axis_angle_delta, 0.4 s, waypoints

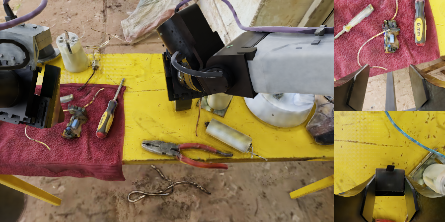R 360 -47 72, 68 11 -73, 16 -99 1, 42. L 270 235 125, 54 -17 -82, -30 -95 0, 66. Camera 37 17 479, 54 -5 -84, -5 -100 3

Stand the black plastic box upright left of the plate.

right position: 0.3 0.1 -0.8; rotation: 0.33 -0.85 -0.41 2.2; gripper: 0.0
left position: 0.1 -0.1 -1.9; rotation: -0.54 0.35 0.76 0.4; gripper: 6.6
